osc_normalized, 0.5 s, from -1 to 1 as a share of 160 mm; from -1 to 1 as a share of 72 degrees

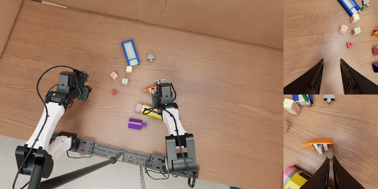R 346 -128 48, 47 21 -86, 37 -93 -2, 9. L 276 234 132, 45 -15 -88, -16 -98 8, 37. Camera 55 -100 1172, 23 5 -97, 21 -98 0

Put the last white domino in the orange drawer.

[0.002, -0.001, 0.001, -0.001, 0.004, 0.000, 0.92, 0.000, 0.000, 0.000, 0.000, 0.000, 0.000, 0.23]
